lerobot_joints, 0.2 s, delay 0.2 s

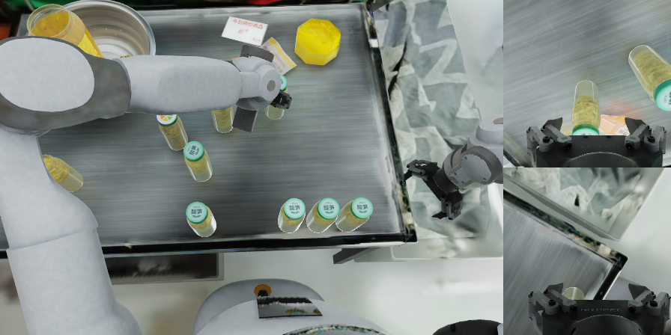R joints 91 47 -155 126 -154 0 41, 303 -341 210, 0 0 -100, -87 -49 0, 93. L joints 136 76 -75 -91 25 -17 35, 581 -11 190, 40 -15 -90, 35 93 0, 89. Camera 96 43 1015, 34 -1 -94, -4 -100 0
{"right_j1.pos": 91.0, "right_j2.pos": 47.3, "right_j3.pos": -155.3, "right_j4.pos": 125.7, "right_j5.pos": -153.8, "right_j6.pos": -0.3, "right_j7.pos": 41.1, "right_grip.pos": 92, "left_j1.pos": 135.7, "left_j2.pos": 76.2, "left_j3.pos": -75.0, "left_j4.pos": -90.7, "left_j5.pos": 25.4, "left_j6.pos": -17.0, "left_j7.pos": 34.5, "left_grip.pos": 87}

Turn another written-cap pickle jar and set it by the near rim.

{"right_j1.pos": 91.0, "right_j2.pos": 47.3, "right_j3.pos": -155.3, "right_j4.pos": 125.7, "right_j5.pos": -153.8, "right_j6.pos": -0.3, "right_j7.pos": 41.1, "right_grip.pos": 92, "left_j1.pos": 144.1, "left_j2.pos": 83.4, "left_j3.pos": -82.5, "left_j4.pos": -71.7, "left_j5.pos": 21.2, "left_j6.pos": -21.8, "left_j7.pos": 42.1, "left_grip.pos": 88}
